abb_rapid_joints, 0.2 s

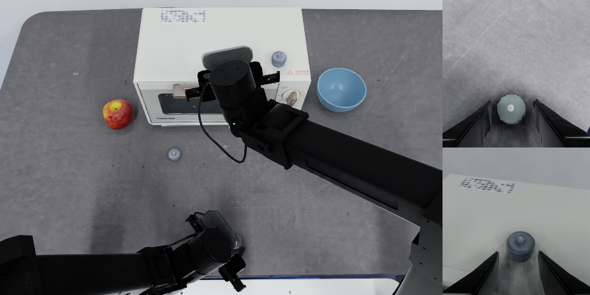R joints 45 106 81 0 32 13, 451 9 225, 91 16 -39, 18 -98 1, 37. L joints -68 90 26 15 -10 -8, 154 -3 16, 39 -55 -74, -82 -57 -1, 39. Camera 5 23 779, 44 0 -90, -2 -100 -1
T_ROB_R: MoveAbsJ [45.2,106.5,80.9,0.2,32.2,12.7], vmax, fine, tool0;
T_ROB_R: g_MoveTo 36.7;
T_ROB_L: MoveAbsJ [-68.1,89.7,26.4,14.7,-9.9,-8.0], vmax, fine, tool0;
T_ROB_L: g_MoveTo 38.9;

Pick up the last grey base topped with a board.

T_ROB_R: MoveAbsJ [45.2,106.5,80.9,0.0,32.2,12.8], vmax, fine, tool0;
T_ROB_R: g_MoveTo 37.9;
T_ROB_L: MoveAbsJ [-67.9,89.5,26.8,13.6,-9.1,-7.7], vmax, fine, tool0;
T_ROB_L: g_MoveTo 18.8;
